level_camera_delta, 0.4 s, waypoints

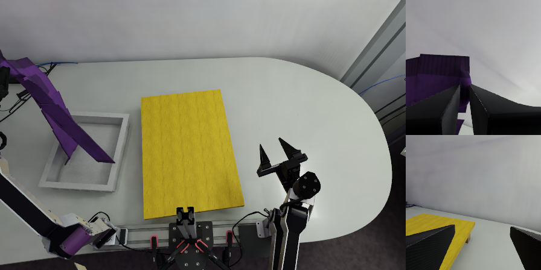R 231 739 354, -32 4 95, 95 -6 32, 69. L -457 442 395, 13 -2 99, 77 -63 -11, 12. Camera 1004, 1 89 46, 100 -1 0

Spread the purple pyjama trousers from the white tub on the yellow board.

R499493501499497500497 L516449501510514495488
